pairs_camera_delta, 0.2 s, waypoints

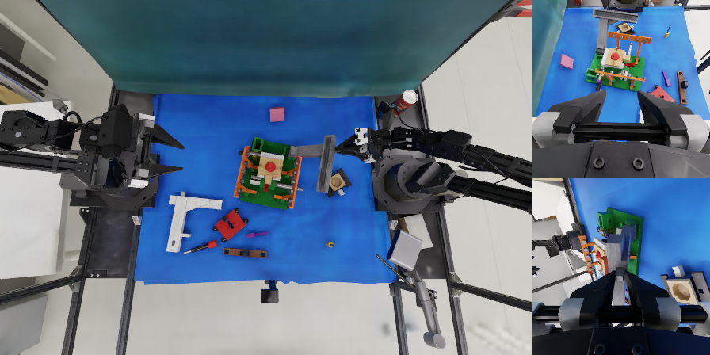R 225 -84 690, -84 6 54, 53 30 79, 12. L -202 -47 518, 80 11 59, 0 98 -19, 45. Camera 801, 2 -21 -98

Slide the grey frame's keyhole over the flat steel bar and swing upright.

R: position x=-2 y=-3 z=-3 rotation rx=+0.0 ry=+1.4 rz=-0.3 grip=-12 | L: grip=+1
